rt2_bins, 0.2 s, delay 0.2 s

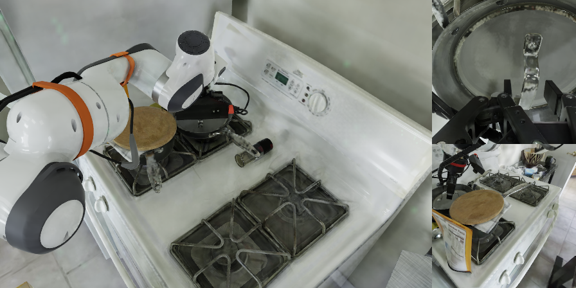R 751 316 97, 25 31 -92, -79 62 -1, 43. Camera 288 -301 791, 44 51 -74, 76 -65 0

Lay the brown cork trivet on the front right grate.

0 128 128 128 128 128 128 134
